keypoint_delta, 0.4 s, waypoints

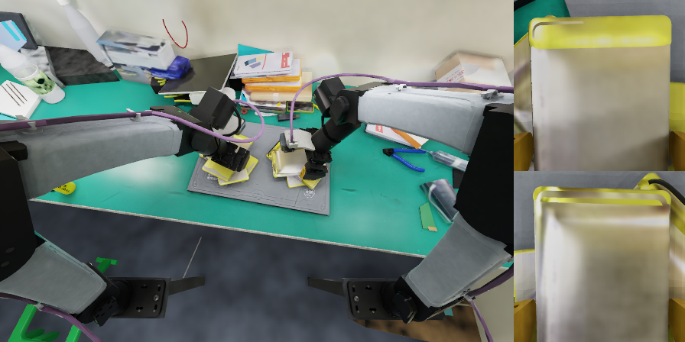R 125 513 281, -41 91 -6, -9 2 100, 84. L -82 507 300, 19 92 35, 88 -1 -47, 84. Camera 552, 0 90 43, 100 0 0

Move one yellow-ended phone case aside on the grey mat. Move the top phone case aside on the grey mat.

R502472496493505527495491503 L502469502489499508512499496
